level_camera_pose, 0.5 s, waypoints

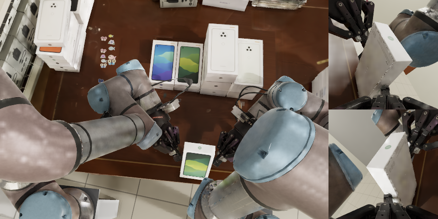R 160 917 117, -66 36 -66, -32 66 68, 0. L 40 920 131, 47 37 -80, -47 -67 -58, 0. Camera 1015, 0 96 30, 100 0 0
R540729279434536434468566568000 L510730283547537420453433442000

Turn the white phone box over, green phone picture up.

R540730283434535434468566568000 L511731286547536420453434442000
